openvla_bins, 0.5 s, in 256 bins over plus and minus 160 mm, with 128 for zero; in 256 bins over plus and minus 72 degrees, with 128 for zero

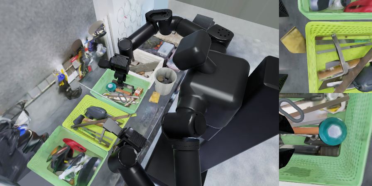R -112 -70 1108, -1 36 93, 32 -88 34, 27. L -101 268 872, -31 37 87, 53 -70 48, 97. Camera 998, 0 -55 -83

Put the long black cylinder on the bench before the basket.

130 132 143 127 127 128 68 110 159 172 128 126 125 240
